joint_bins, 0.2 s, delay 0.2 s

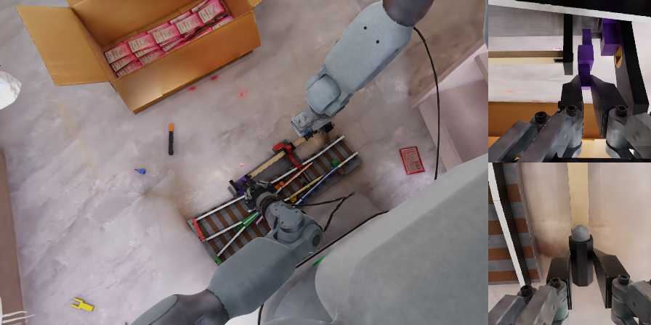R joints 20 79 -129 86 73 -28 -3, 342 -196 50, -1 -15 -99, 100 4 -1, 20. L joints 44 -57 63 -95 114 17 69, 322 85 71, 70 3 -71, -5 100 -1, 10. Camera 151 199 1089, 21 -14 -97, -55 -84 0

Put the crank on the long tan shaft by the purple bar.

128 128 128 128 128 128 128 0 128 129 128 127 128 128 127 0
